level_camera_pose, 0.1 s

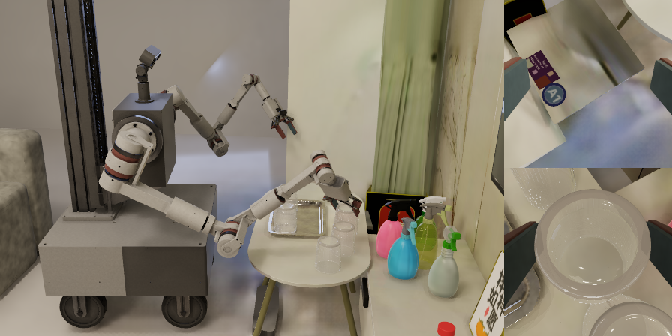R 319 757 1658, 40 77 50, 79 0 -62, 68. L 175 713 2373, 51 74 -44, -64 -1 -77, 78. Base. Camera 867, 0 34 94, 100 0 0
R580689665540577550579500438068 L544678843551574456436499423078 B500500500

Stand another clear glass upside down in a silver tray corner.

R580689664540577550578500437028
